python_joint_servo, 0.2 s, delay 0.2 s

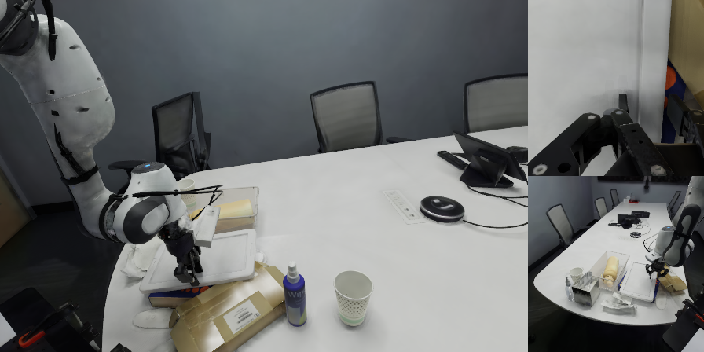R joints 3 37 -6 -140 -13 181 -112, 461 -24 78, 7 -6 -100, -86 -52 -3, 42. Camera 132 -537 658, 71 52 -46, 54 -83 -11
arm.servo_j([0.045, 0.653, -0.113, -2.439, -0.220, 3.157, -1.956])
arm.gripper.move(0.042)

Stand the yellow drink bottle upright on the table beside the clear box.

arm.servo_j([0.041, 0.639, -0.110, -2.450, -0.221, 3.152, -1.958])
